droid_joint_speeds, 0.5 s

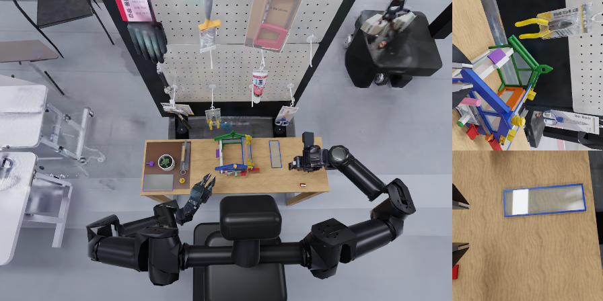R joints -46 -69 63 -102 -138 50 -55, 354 -296 193, 5 14 -99, -6 -99 -14, 39. L joints -16 66 -81 -123 38 -15 38, 311 114 204, 81 -48 -33, -51 -86 0, 17. Camera 63 48 1354, 32 -1 -95, -3 -100 0

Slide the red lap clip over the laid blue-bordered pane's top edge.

[0.04, -0.03, 0.09, 0.15, 0.05, 0.17, -0.01, 0.63, 0.00, 0.00, 0.00, 0.00, 0.00, 0.00, 0.00, 0.84]
